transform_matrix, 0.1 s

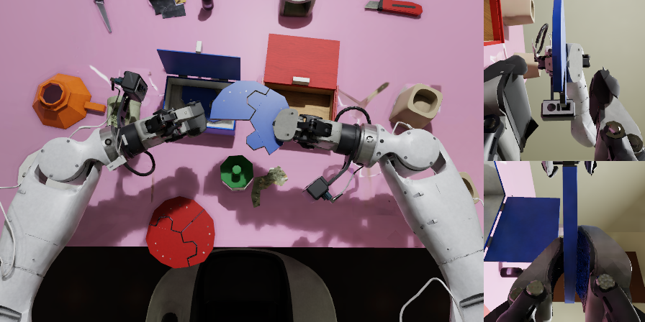R 427 -56 182, 18 98 0, 0 0 100, 7. L 448 88 181, 41 -91 0, 0 0 100, 40. Camera 229 3 925, 17 0 -98, 2 -100 0
right matrix: -0.984 0.001 0.177 0.427 0.177 -0.004 0.984 -0.056 0.002 1.000 0.004 0.182; gripper: 0.007
left matrix: 0.913 0.001 0.408 0.448 0.408 0.000 -0.913 0.088 -0.001 1.000 -0.001 0.181; gripper: 0.040

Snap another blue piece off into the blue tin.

right matrix: -0.984 0.002 0.176 0.427 0.176 -0.004 0.984 -0.056 0.003 1.000 0.004 0.182; gripper: 0.000
left matrix: 0.914 0.002 0.407 0.447 0.407 0.005 -0.914 0.086 -0.004 1.000 0.003 0.181; gripper: 0.041
